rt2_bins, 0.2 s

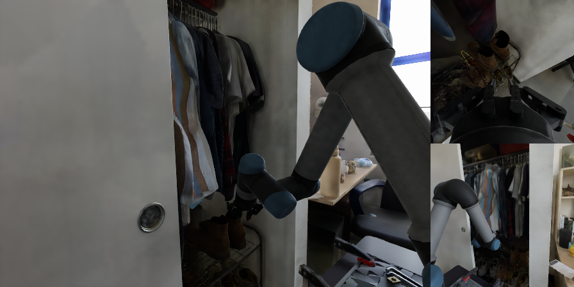R 579 38 21, 45 -30 -84, -56 -83 -1, 32. Camera 23 579 395, 79 -60 -11, -60 -80 -3

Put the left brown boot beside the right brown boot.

0 122 129 130 127 127 133 159
